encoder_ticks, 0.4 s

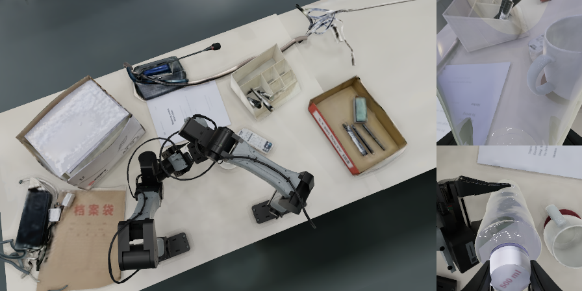R joints 40 90 98 -80 1 31, 256 -22 254, 25 19 -95, 17 -97 -15, 29. L joints -16 87 28 28 49 42, 291 13 115, 32 -88 -35, -93 -24 -27, 58. Camera 3 11 1331, 22 -8 -97, -34 -94 0
2500,3072,3159,1142,2055,2399,29,1864,3039,2365,2361,2606,2524,58

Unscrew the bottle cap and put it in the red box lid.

2504,3072,3168,1135,2059,1670,0,1864,3039,2365,2360,2603,2527,38
